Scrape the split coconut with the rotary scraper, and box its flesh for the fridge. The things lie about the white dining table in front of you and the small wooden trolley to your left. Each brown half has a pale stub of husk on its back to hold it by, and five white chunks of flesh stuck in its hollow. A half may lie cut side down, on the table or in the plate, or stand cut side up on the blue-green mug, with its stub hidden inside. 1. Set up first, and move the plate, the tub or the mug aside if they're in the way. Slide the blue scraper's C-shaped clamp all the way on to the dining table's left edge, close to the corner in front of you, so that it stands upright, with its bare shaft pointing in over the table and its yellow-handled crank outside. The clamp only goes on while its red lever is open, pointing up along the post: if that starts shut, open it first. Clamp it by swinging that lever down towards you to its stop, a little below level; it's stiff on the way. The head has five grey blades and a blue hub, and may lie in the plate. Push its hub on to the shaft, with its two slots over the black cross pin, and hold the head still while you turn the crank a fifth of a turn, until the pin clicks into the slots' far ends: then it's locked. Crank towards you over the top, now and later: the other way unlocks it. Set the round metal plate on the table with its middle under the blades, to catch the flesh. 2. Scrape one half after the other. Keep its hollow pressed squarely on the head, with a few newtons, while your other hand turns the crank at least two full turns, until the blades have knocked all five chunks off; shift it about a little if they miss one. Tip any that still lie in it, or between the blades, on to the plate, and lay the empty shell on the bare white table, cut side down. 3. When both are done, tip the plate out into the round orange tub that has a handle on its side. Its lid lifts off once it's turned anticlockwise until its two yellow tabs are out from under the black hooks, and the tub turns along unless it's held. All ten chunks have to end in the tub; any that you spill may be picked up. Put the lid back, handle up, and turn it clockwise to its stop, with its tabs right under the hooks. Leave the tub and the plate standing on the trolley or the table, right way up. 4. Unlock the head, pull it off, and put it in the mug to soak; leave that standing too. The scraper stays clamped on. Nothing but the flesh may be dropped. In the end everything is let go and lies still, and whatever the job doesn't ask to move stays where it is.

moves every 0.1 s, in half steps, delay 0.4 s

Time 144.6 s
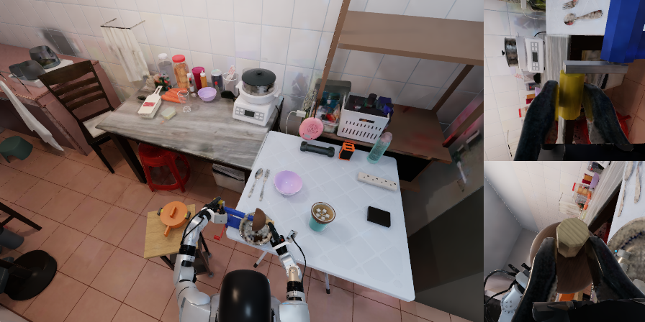C550 R527730356461478589512595529025e544730271 L473723380543535583487593467020e445715299

L503496490500506496490
L503498492
L504498494
L505498496
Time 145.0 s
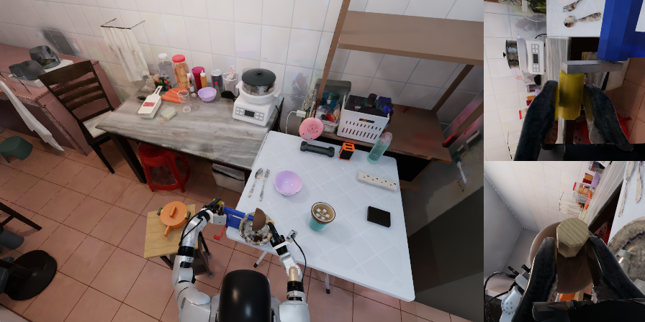C550 R527729356461477589511595529025e545730271 L473723379545535582487594467020e444715298

L505498496
L505498496
L505498496
L505498496
